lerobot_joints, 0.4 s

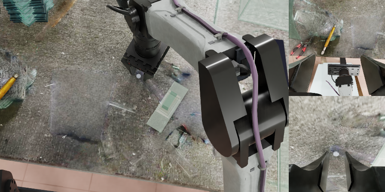R joints 33 124 93 -53 8 54, 340 3 15, 16 -6 -99, -36 -93 0, 29. L joints 12 86 110 -88 4 10, 272 278 296, 43 1 -90, 1 -100 -1, 87. Camera 1 2 699, 38 -2 -93, 13 -99 8
{"right_j1.pos": 33.3, "right_j2.pos": 123.8, "right_j3.pos": 92.7, "right_j4.pos": -53.3, "right_j5.pos": 7.7, "right_j6.pos": 54.3, "right_grip.pos": 34, "left_j1.pos": 11.6, "left_j2.pos": 86.1, "left_j3.pos": 109.5, "left_j4.pos": -88.2, "left_j5.pos": 4.3, "left_j6.pos": 9.9, "left_grip.pos": 100}

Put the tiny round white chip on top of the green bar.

{"right_j1.pos": 33.4, "right_j2.pos": 123.8, "right_j3.pos": 92.7, "right_j4.pos": -53.4, "right_j5.pos": 7.8, "right_j6.pos": 54.3, "right_grip.pos": 0, "left_j1.pos": 11.6, "left_j2.pos": 86.1, "left_j3.pos": 109.5, "left_j4.pos": -88.2, "left_j5.pos": 4.3, "left_j6.pos": 9.9, "left_grip.pos": 100}
